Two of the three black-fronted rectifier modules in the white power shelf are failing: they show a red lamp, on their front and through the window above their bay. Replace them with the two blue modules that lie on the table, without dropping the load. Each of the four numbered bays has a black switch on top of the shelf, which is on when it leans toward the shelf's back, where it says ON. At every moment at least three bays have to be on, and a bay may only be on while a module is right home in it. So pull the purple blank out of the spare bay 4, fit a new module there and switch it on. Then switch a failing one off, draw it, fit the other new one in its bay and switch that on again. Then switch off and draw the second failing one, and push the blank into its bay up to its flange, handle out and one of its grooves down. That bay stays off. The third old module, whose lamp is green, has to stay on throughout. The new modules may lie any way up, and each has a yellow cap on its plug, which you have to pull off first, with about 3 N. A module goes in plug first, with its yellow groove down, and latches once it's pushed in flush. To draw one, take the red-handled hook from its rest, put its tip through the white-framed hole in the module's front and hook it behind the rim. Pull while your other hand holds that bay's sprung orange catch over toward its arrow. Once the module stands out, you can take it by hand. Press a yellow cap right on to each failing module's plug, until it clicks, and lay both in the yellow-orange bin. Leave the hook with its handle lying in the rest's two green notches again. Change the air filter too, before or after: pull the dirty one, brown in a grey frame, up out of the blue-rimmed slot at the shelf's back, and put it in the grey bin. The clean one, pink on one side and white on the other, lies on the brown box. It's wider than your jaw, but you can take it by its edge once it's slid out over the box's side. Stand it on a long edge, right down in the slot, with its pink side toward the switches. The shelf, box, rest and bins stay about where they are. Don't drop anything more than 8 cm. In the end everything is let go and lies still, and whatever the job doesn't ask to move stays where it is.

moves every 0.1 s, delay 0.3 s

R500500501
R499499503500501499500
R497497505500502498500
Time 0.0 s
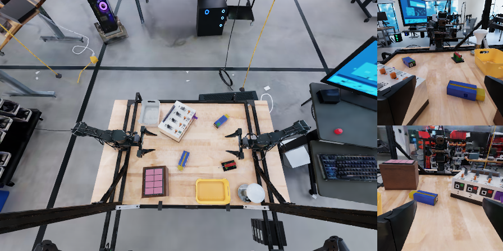C566 R557721321401512506505491600080 L456717322599511498497503400080

R495496507500504496500
R492494510500505496500
R490493511499505495500
R487494514499506494500
R484494516499506494500
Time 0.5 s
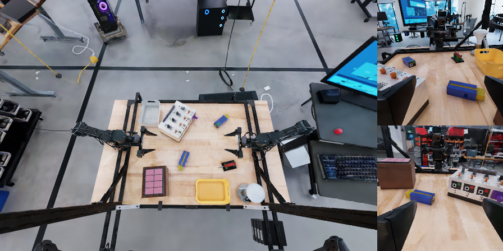C566 R556720324402516509508491599080 L456717323599511498497503400080

R481496519499508493500
R478497522498508493500
R476500524497508492500
R474505528496509492500
R472507530496509493500
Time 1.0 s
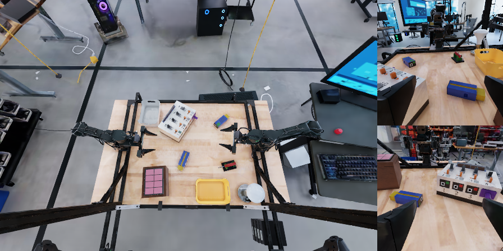C566 R549717330405525518517491598080 L456717323599511498497503400080

R472512533496509493500
R474516536496509492500
R475518537495509493500
R478521537495509494500
R481524537495508495500
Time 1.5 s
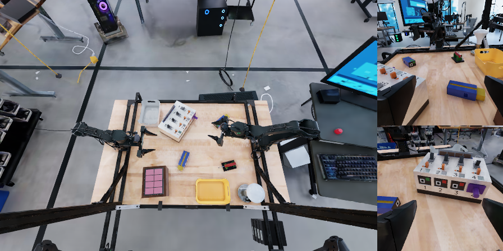C566 R534722347415542532532494594080 L456717323599512498497503400080

R484525535495507495500
R488524533496507495500
R491522528496506496500
R494519524497505497500
R495514517497503498500
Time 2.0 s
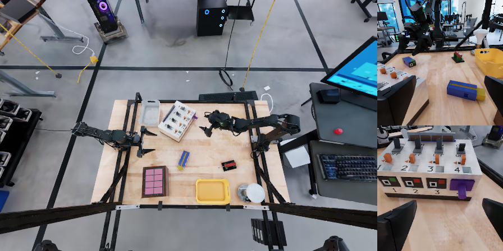C566 R524734365425553539545498589080 L456717323599512498498503400080

R498509509
R499503505
hold
hold
hold
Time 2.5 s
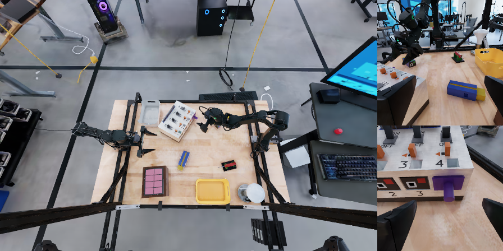C566 R522741374430558541551500586080 L456717323599512498498503400080

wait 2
L500500502500499501500
L502500506499497503500
L503499512498494506500
L505497517497490508500
L506498523496487511500
L508498527494484512500
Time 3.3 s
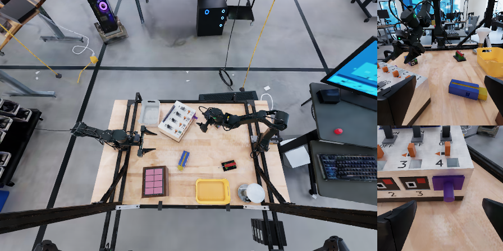C566 R522741374430558541551500586080 L457717324599514501500502400080

L509499532493482514500
L510500534492480515500
L510501539492478515500
L510504540492477515500
L510506542492476515500
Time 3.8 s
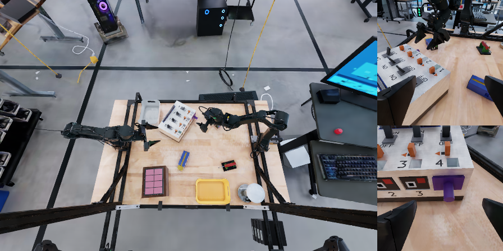C566 R522741374430558541551500586080 L460716337591535523526495404080

L508509543492476514500
L507510543492476512500
L505512542492478511500
L503513538493480510500
L501512534495483509500
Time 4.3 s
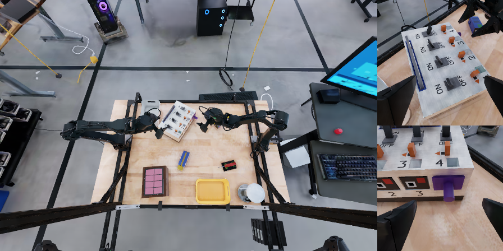C566 R522741374430558541551500586080 L465720358563562547563495423080

L500512528495485508500
L499508521496489505500
L499506513498494503500
L500503505
hold
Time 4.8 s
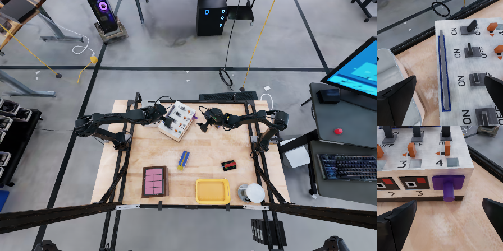C566 R522741374430558541551500586080 L466726373537574555583500444080

hold
hold
hold
R497503503500500500464 L502504504500500500460
R493505505500501500464 L504509507500500500460
R491505506500500501476 L505513508500500500466
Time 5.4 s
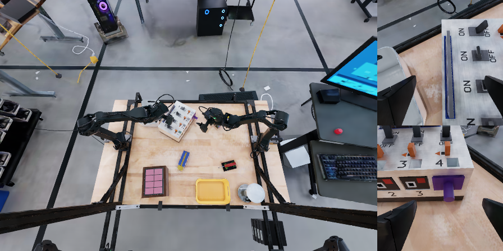C566 R522741374430558541551500586080 L466727377532576556586501449080

R490505506500500501495 L506513507500500500485
R490505506 L506512507500500500495
R491505507 L506512507
R492504505 L505510506
R493504505 L503509505
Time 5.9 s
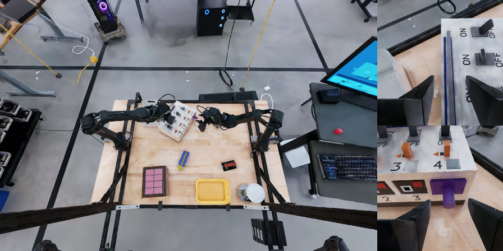C566 R518744376430558541551500586044 L468732380532576556586501449035

R493504504 L502508505
R496502502501500501461 L501505503500500500465
R498500500501500501461 L500502501500500500465
R500500500500500500474 L500500500500500500478
R500500500500500500490 L500501499500500501495
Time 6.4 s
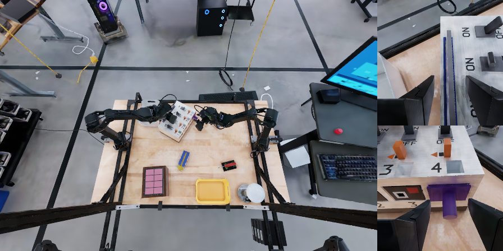C566 R515747378430558541551501586038 L470736383532576556586501449029

R500499500500500500490 L500501499500501501495
R501500500500500499490 L500500500500500500495
R504500498 L499495500
R509500494 L500489499
R512501493 L501483501
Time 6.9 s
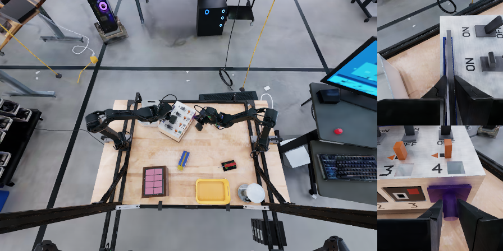C566 R515747378429557541551501586016 L470736383532576556586501449006

R512501492 L500483501
R512501493 L500483501
R511501493 L500485500
R511501494 L500486500
R510500493 L500484500
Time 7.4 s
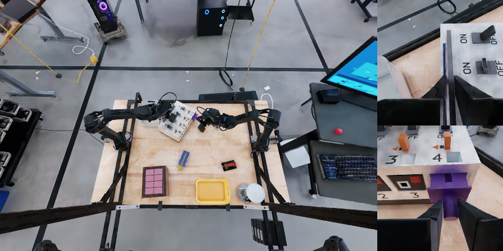C566 R519747376429557541551500586016 L470731382532576556586501449006

R511500493 L500484501
R510500493 L500485500
R510500494 L500486500
R509500495 L500486500
R507499496 L500489501
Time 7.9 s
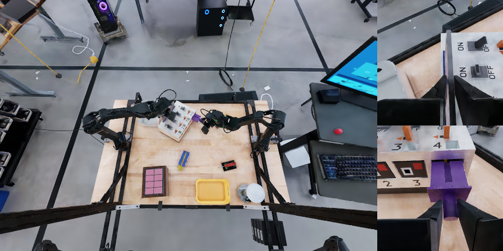C566 R525747372430558541550500586016 L470724382532577556586501449006

R504499498 L500490501
L500491500
L500490501
L500490501
L500492500
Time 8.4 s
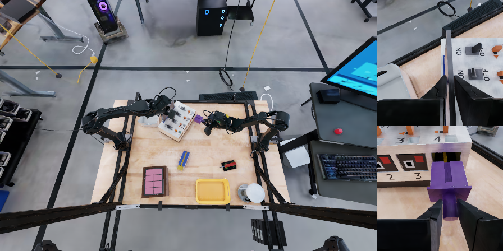C566 R528747370429558541550500586016 L470719382532577556586501449006

L501493500
L500494500
L500494500
L500493501
L500494500
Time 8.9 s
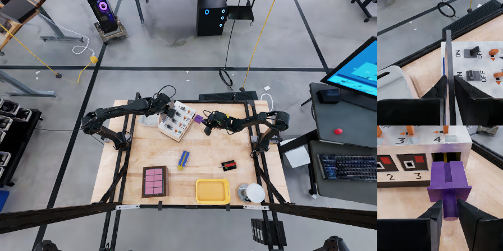C566 R528747370429558541550500586016 L470716382532577556586501449006

L500494501
L500494501
L500493500
L500493500
L500494500
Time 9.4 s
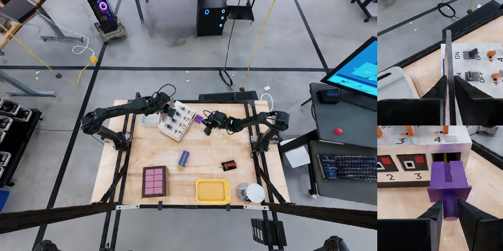C566 R528747370429557541551500586016 L470714382532577556586501449006

L500495500
L500496501
L500498501
hold
hold
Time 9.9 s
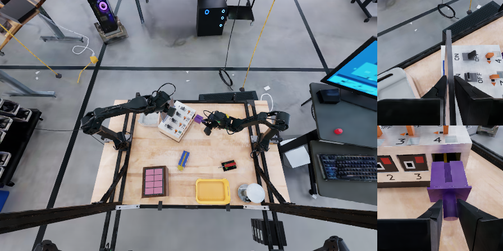C566 R528747370429557541551500586016 L470711382532576556586501449006

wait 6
R498503487500496500490
R492507457500485500490
R493513423500473499490
R500515405500466499490
R507512411500468500490
R509508439500478501490
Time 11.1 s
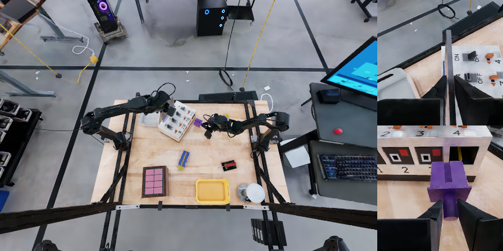C566 R527748360425558532540500592016 L470711383532576556586501449006

R506504474500491500490
R502501496
hold
hold
hold
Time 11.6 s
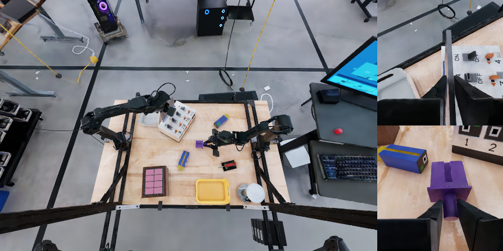C566 R529752330418558502503500600016 L470711383532576556586501449006

hold
R499504499 L501494499
R499509499 L500488499
R500512500500500499490 L500485500
R500511500 L500485500
R501508500 L500490500
R501506501 L500496500
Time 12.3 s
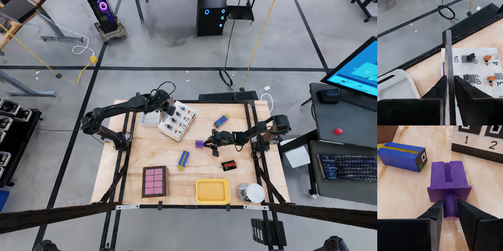C566 R529754330418558502503500600016 L470707383532576556586501449006

R501508501
R501507500
R500503500
R500502500500500499529
R500501500500500499529
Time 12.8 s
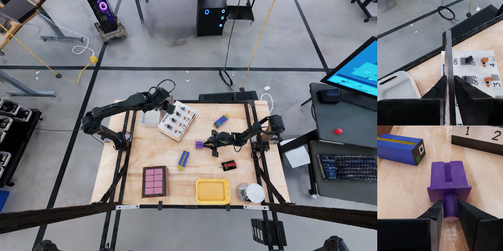C566 R529758330419558503503500600016 L470704383532576556586501449006

R500501500500500499522
R500500500
hold
hold
hold
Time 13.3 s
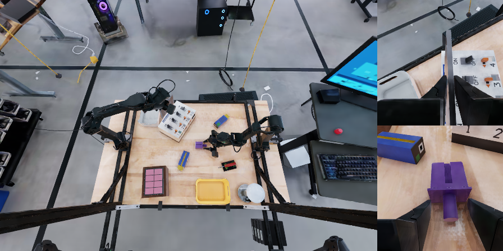C566 R529759330419559502503500600043 L470704383532576556586501449006

R500493500
R502489500
R500485500
R500485500
R499486500
R500489500
R500490500500500500528
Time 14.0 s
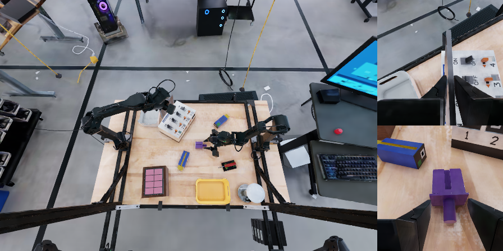C566 R529754330419559502503500600043 L470704383532576556586501449006

R500490500500500500528
R499490500500500500518
R499491501
R500492500
R500492500
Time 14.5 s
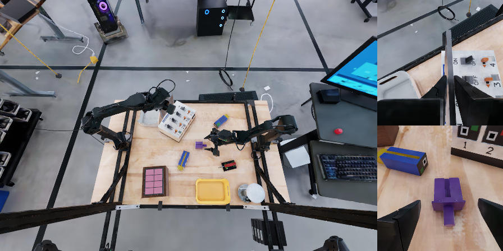C566 R529750330419559502503500600069 L470704383532576556586501449006

R500493500
R499494500
R499495500
R500495500
R500495500
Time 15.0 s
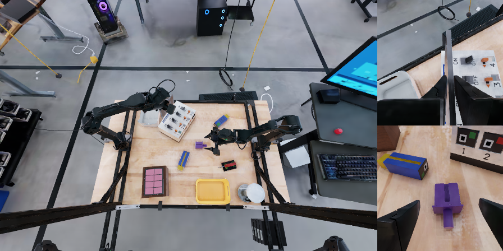C566 R529746330419559503503500600071 L470704383532576556586501449006

R500494500
R500494500
R500495500
R499495500
R499495500
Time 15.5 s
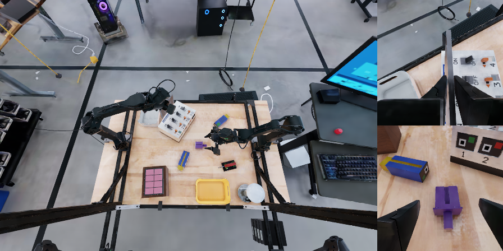C566 R529743330419559502503500600071 L470704383532576556586501449006

R500495500
R500496500
R499496500
hold
hold
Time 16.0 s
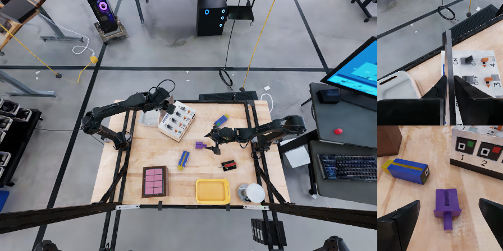C566 R529741330419559502503500600071 L470704383532576556586501449006

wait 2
L492506503500497503495
L471518510500488510495
L444531518502477518495
L426533520505470524495
L422526517508471525495
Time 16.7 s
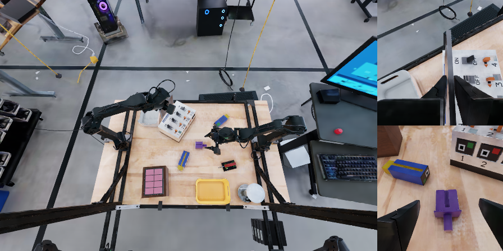C566 R529740330419559502503500600071 L468706383528577557588504452006

L433515510509478522495
L457507505506486515495
L482502502503494507495
L496500501
hold
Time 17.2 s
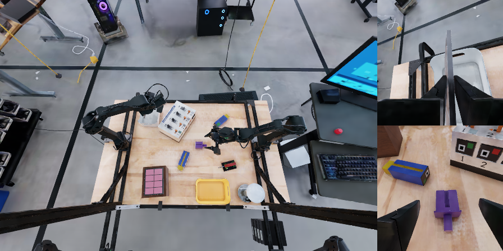C566 R529740330419559502503500600071 L436717391474571566591540493006

hold
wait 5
L500506500
L500512500
L500516500
L500516500
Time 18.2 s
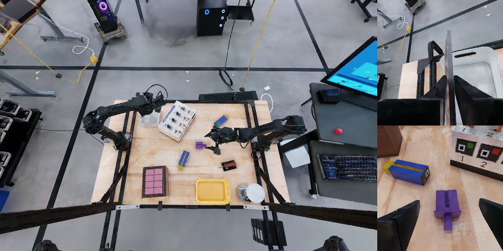C566 R529740330419559502503500600071 L433718391470568566590543497006

L500515500
L500515500
L500514500
L501515500
L500515500
